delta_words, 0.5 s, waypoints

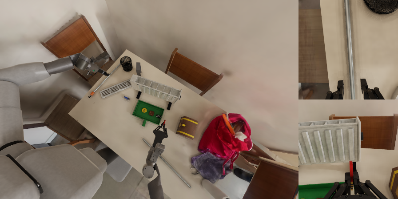R 85 697 36, 36 8 93, 93 1 -36, 5. L -342 817 443, 18 95 24, 80 0 -59, 29. Camera 871, 0 96 27, 100 0 0

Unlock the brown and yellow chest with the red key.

R right 2 down 4 away 1 tipnear 3 ccw 2 tipright 1 close 5 L right 2 up 8 away 2 tipaway 0 open 1
